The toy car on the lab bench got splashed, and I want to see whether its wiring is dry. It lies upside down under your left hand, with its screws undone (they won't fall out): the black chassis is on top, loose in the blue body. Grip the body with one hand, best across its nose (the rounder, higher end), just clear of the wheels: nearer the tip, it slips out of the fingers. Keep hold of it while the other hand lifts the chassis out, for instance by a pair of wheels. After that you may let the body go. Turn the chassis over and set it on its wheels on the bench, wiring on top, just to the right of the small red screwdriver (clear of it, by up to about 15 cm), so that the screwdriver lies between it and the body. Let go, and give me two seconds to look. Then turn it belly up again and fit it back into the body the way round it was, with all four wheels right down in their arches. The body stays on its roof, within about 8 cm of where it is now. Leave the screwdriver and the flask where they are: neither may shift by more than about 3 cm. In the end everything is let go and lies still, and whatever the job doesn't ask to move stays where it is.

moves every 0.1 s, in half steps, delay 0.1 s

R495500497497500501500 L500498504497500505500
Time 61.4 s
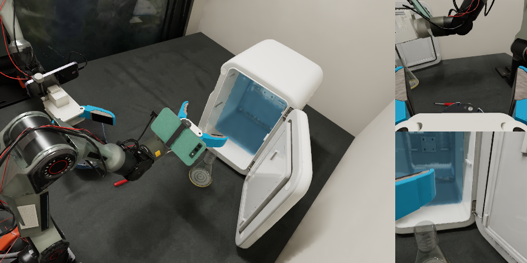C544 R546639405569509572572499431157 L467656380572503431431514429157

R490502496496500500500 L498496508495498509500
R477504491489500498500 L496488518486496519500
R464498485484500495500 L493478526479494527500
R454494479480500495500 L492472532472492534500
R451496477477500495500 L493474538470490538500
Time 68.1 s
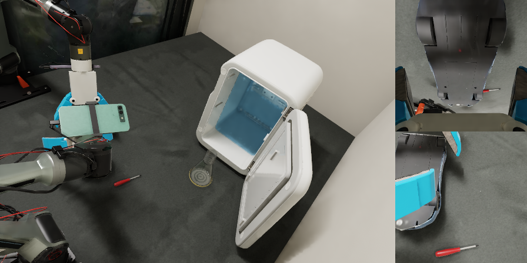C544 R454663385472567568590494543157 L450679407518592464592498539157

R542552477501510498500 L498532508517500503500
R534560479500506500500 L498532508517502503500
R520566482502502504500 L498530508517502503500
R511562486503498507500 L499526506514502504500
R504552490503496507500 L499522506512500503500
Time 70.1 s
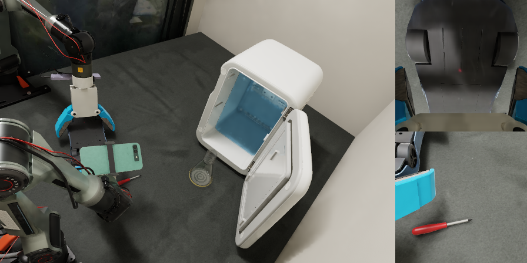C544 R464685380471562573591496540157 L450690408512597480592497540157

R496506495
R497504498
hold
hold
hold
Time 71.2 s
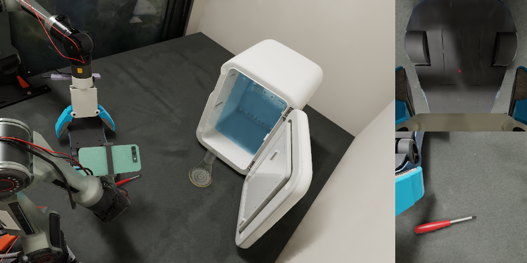C544 R463686380471563572592497539112 L450690409512597481592496538157

R499500502500500500475
R499500502500500500475
R499500502500500500475
L500498500500500500460
L500500500500500500460
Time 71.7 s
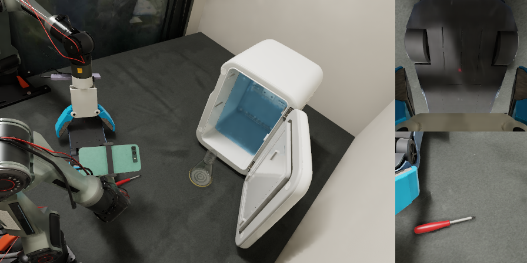C544 R463686380471563572592497539104 L450690409512597481592496538150

L500500500500500500460
L500500500500500500460
L500500500500500500460
L500500500500500500460
hold
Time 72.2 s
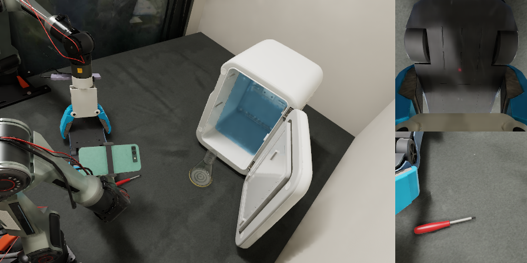C544 R463686380471563572592497539104 L450690409512597481592496538125

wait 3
L500496500498500499490
L500492500
L500480500492500498490
L499468497489500495490
L499448497481500493490
L502430497476500490490
R506502499 L504414498472500485490
R507502497 L503408499468498483490
R507502497 L502422501472498485490
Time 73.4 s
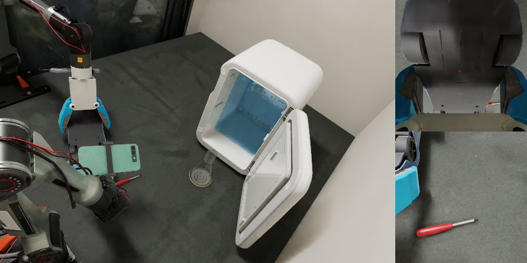C544 R462686381470562573592498539104 L449682409514594470592498538124

R507504497 L500438504480498487490
R507504497 L500458507488500493490
R507504497 L502470508493500493490
R507504497 L502476508496498495490
R507504497 L504478509496498495490
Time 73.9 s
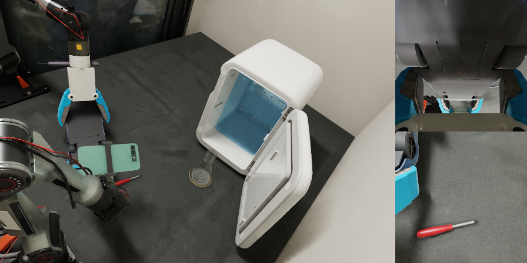C544 R462685381470562573592498540102 L449676408518590461592498538122

R508504498 L501478510496498495490
R508504498 L502478508497498493490
R506504499 L502482508
R504504498 L501488510
R504504498 L501496510
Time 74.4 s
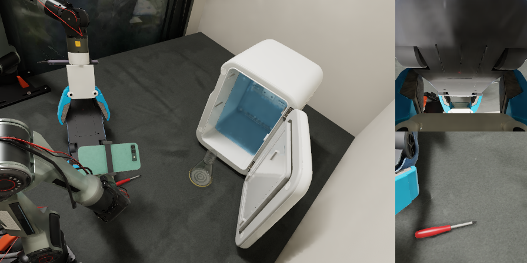C544 R462685381470562573592497540102 L449673408521589459592496539122

R504504498 L501500510
R502504497 L499502509
R502504497 L499502509
R502504497 L499502509
R502506497 L499504509
R502506497 L499502509
R502506497 L499502509
R502506497 L499504509
R502506497 L499504509
R502506497 L499508509505498503490
R502506497 L499514509507498504490
R502506497 L499530509511498505490
R502506497 L499544509516498508490
R501504498 L501558510521498511490
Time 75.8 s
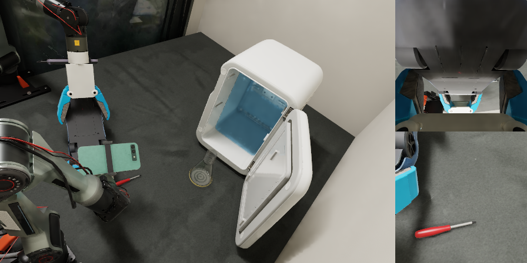C544 R462686381470562572591497540101 L449673407521589459592496539121

L499566513525500513490
R496494502 L498558515521498511490
R491490506504500505490 L492558516520498513490
R490486508506498506490 L490558517519498512490
R490486508506498506490 L491556515519498512490
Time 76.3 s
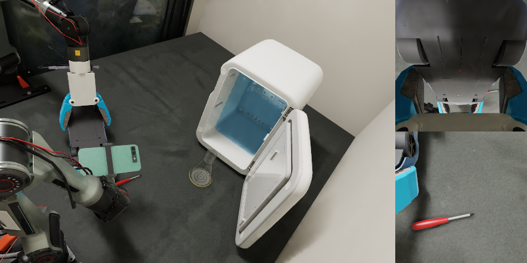C544 R464688379472565571592496540101 L450679407519593468592495538121

R490486508506498506490 L491550515517500510490
R490486508504498505490 L492546514515500509490
R489488507504498505490 L490546513514500511490
R490488505 L491546511517500510490
R491490506 L491544511515500509490
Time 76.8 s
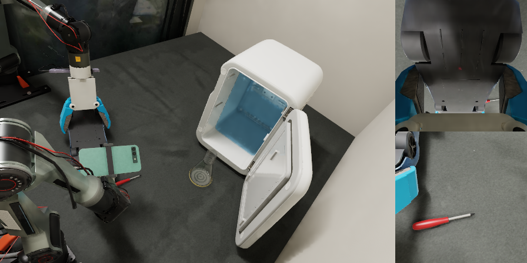C544 R464688379472564571592496540100 L450683408517595472592495539120

R492492505 L493542507514500508490
R493494503 L496540507512500507490
R495494504 L497536505510502506490
R496496502 L497532505510502506490
R496496502 L497530505509500505490
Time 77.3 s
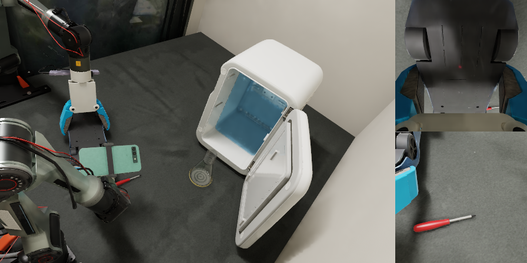C544 R463687380471564572592497539100 L449686409514596477592496539120

R497496501 L496528502509500505490
R497498501501498498530 L496528502507502504528
R497498501500498500530 L496528502507502504528
R500500500501500498521 L497524501505502503521
R509510496 L495514492
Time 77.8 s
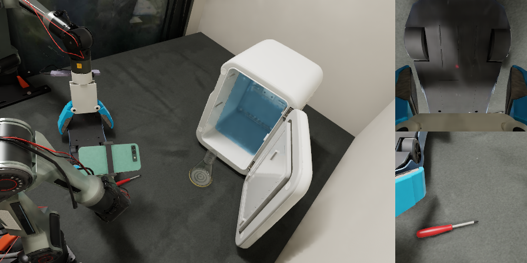C544 R462685381469561573591499541127 L449689412513597481592495539145

R510512495496502495500 L494508487
R509512494496502495500 L496504488
R508512495 L496502491
R505510496 L497500493
R502506497 L499500494
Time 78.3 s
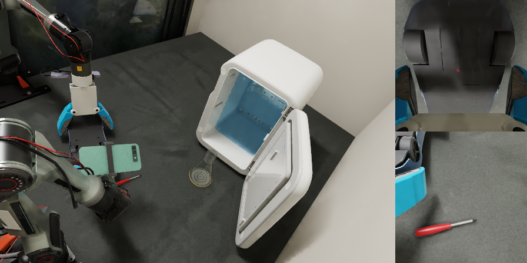C544 R463686381470562572592498540128 L449690411512598482592496538146

L501498494
L501498494
L502498497
L504498498
hold
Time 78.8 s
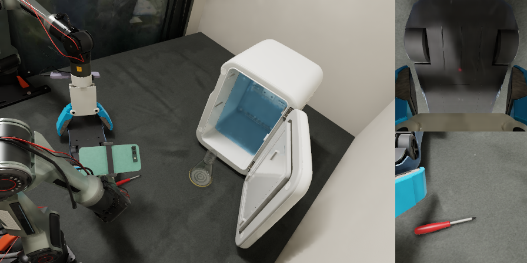C544 R463686380471563572592498539128 L448690411512598481592496538146

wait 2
R497500505 L499502502
R495500511 L497504505
R495500511 L496506507
R499498513 L495504509
R499498516 L498502508498498499500
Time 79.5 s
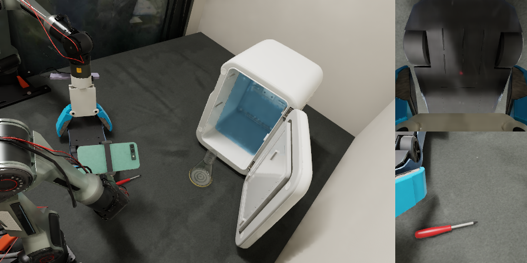C544 R462687381470563572591497541128 L448692411511598482592497538146

R502498513 L499498506
R504498509 L501494506
R504498505501504503460 L501494506
R505498503501504503460 L501494506
R503498502501502503466 L501494506
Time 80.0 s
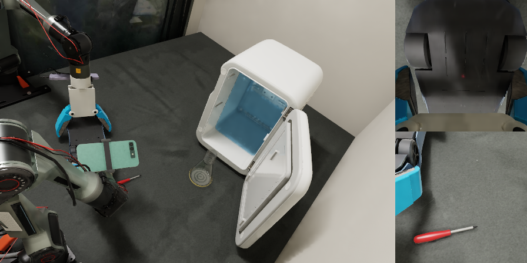C544 R461687383470563572591496541113 L447692411511598481592497538146

R502498501501502503474 L501494506
R501498503501502503474 L501496503
R501498503501502503474
L499500502499500502460
L499500502499500502460
